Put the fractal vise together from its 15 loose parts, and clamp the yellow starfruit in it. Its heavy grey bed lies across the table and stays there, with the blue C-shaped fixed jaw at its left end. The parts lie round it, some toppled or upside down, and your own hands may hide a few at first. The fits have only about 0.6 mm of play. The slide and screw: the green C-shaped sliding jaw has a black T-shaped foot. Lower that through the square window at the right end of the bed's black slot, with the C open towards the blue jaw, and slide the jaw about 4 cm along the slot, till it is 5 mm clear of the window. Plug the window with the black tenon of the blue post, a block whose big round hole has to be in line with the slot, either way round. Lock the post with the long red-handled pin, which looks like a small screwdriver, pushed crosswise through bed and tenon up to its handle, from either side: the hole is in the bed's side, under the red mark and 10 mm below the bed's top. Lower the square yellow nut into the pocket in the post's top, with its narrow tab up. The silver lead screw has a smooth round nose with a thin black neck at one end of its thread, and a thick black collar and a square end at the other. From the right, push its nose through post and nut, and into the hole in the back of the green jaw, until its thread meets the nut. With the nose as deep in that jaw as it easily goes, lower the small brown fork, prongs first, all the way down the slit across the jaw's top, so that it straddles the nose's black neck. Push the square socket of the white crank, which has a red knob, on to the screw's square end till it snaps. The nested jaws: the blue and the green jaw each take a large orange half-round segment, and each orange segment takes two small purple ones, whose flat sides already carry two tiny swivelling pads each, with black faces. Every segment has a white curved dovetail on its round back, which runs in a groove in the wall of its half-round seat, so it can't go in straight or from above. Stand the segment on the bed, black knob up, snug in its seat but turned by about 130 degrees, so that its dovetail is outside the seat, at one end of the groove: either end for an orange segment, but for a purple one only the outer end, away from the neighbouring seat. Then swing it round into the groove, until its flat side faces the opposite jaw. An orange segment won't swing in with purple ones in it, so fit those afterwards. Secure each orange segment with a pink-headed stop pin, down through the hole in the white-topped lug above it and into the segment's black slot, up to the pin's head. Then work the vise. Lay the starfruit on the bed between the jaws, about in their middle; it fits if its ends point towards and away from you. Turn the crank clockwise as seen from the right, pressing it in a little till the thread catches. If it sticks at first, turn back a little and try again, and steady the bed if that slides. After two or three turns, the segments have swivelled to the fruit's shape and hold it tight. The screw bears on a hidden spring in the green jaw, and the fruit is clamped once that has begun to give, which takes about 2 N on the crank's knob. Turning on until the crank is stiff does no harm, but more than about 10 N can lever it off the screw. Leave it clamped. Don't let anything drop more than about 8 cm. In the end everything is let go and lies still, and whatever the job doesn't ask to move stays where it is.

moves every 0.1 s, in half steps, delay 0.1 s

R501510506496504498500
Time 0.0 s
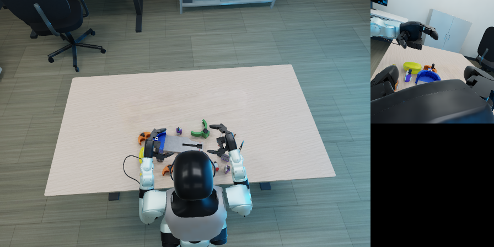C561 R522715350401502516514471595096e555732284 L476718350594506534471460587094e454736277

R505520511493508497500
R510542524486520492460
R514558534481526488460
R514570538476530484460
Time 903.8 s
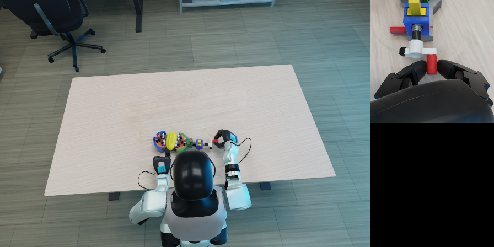C561 R535763367437577508512500599013e548731300 L471761346512577563516436575000e446732277

R496514498
R496514493
R495514491
R495514491
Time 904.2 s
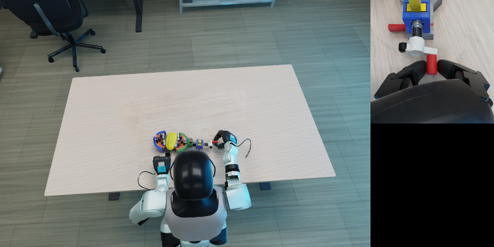C561 R535765366438578508512499599013e548731300 L471761346512577563516436575000e446732277

R496510493
R498506497
R498504497
R499504498
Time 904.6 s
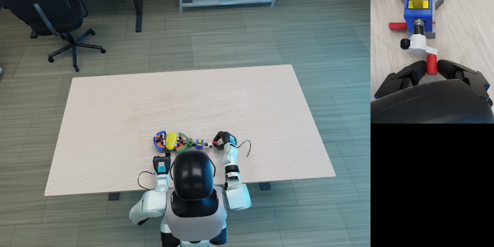C561 R535766366437578508512499599013e547731299 L471761346512577563516436575000e446732277

R499504498
R499504498
R499502498
hold
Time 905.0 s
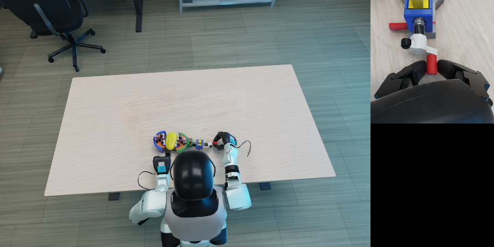C561 R535767365437577508513500599013e547732299 L471761346512577563516436575000e446732277

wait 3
R501504497
R500508493
R501510490
R500510488
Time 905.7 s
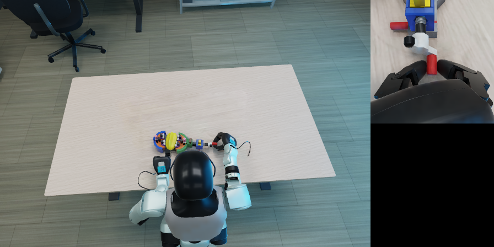C561 R535768364436577508513500599013e547732299 L471761346512577563516436575000e446732277

R500508488
R500506488
R500504488
R500502486
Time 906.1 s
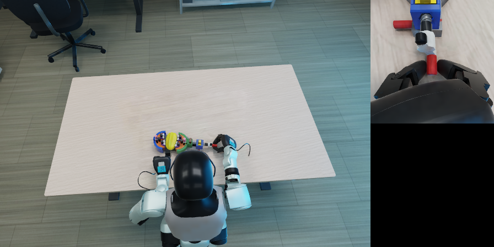C561 R534769362436576508513500599013e547732297 L471761346512577563516436575000e446732277

R500502486
R499500487
R498498485
R499498487
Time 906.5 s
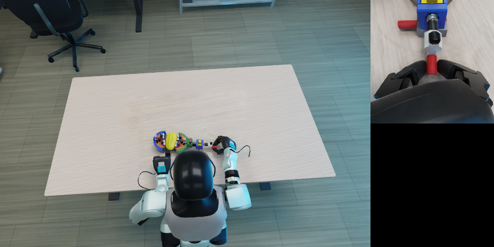C561 R534769360435576509514500599013e547733294 L471761346512577563516436575000e446732277

R499494487
R499494487
R497492488
R497490488
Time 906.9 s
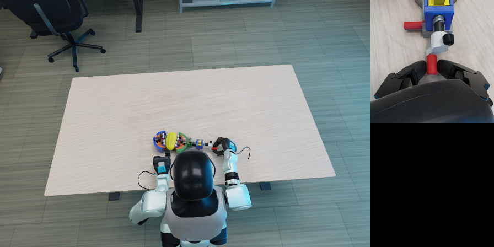C561 R534768358435576509514500599013e547734292 L471761346512577563516436575000e446732277

R497488488
R498488489
R497488492
R499486494
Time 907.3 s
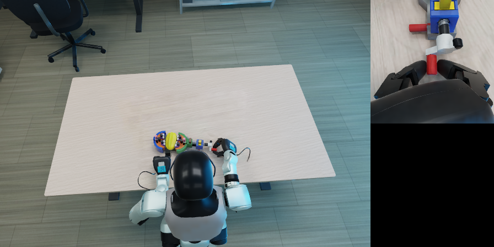C561 R533767356435576509514500599013e546734290 L471761346512577563516436575000e446732277

R499486494
R498490497
R499496498
hold
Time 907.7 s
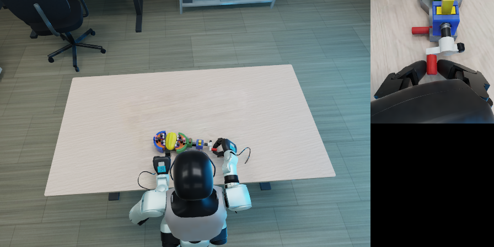C561 R533765355435576509514500599013e546734289 L471761346512577563516436575000e446732277

hold
R501494497
R502488496
R502488496
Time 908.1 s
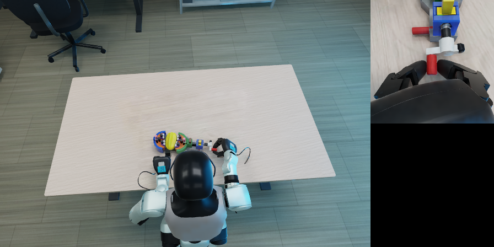C561 R533764355435576509514500599013e546734289 L471761346512577563516436575000e446732277

R502486499
R502486499
R503486501
R502486503
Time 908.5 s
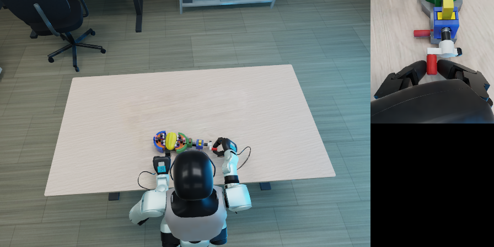C561 R533762355435576509513500599013e546734288 L471761346512577563516436575000e446732277

R500486504
R501484506
R503484508
R502484511
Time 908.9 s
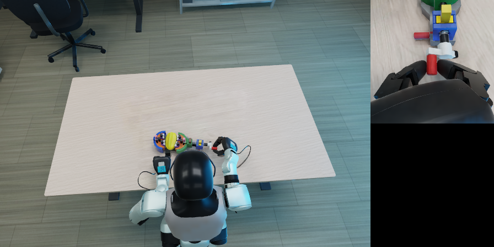C561 R533760355435576508514501599013e546734289 L471761346512577563516436575000e446732277

R503484512
R503486512
R504488514
R504488514
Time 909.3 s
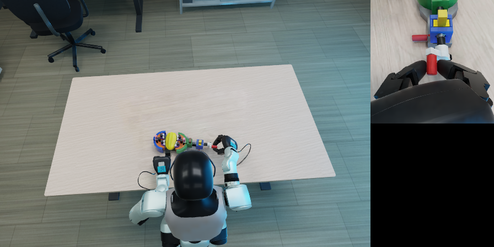C561 R533758357435576508513501599013e546734291 L471761346512577563516436575000e446732277

R504490514
R505492516
R505492516
R506494517
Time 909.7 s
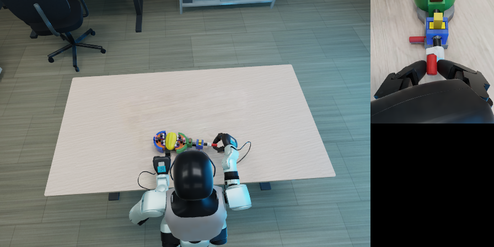C561 R533757359435576508513501599013e546733293 L471761346512577563516436575000e446732277

R504496518
R503498517
R505500516
R505502516
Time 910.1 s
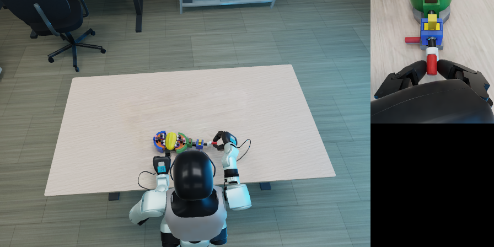C561 R533756361436576508512501599013e547733295 L471761346512577563516436575000e446732277

R505504516
R504506514
R504508514
R505508511
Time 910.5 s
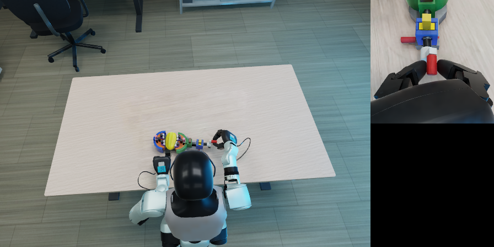C561 R533757364436576508512500599013e547732297 L471761346512577563516436575000e446732277

R504506507
R505504504
R506502501
R506502501
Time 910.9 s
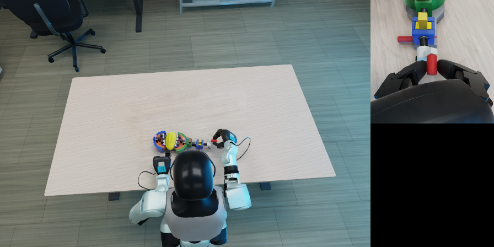C561 R533758365436576508512500599013e547732298 L471761346512577563516436575000e446732277

R506502501
R506502501
R504502500
hold
hold
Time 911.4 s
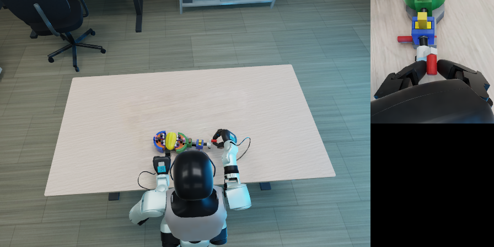C561 R533758365436576508512500599013e547732298 L471761346512577563516436575000e446732277

hold
R501504506
R501508509
R501510509
R500510507
R497512507
